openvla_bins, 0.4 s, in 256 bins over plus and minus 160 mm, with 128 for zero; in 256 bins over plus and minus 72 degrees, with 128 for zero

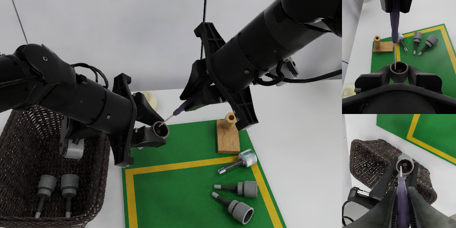R 31 -20 490, -53 42 73, 35 90 -26, 10. L -26 29 563, 65 31 70, 8 88 -47, 30. Camera 583, 0 -71 -71

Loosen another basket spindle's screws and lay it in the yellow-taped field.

126 129 131 128 128 128 0 128 128 128 128 128 128 0
